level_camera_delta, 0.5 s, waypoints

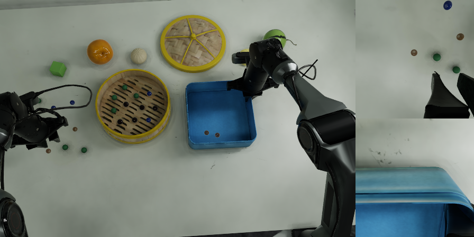R 206 830 381, 1 100 -8, 100 -1 5, 3. L -345 757 224, 3 100 1, 92 -3 40, 28. Camera 855, -1 94 35, 100 1 0

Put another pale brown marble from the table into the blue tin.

R500500500500500500497 L462540490497500501501
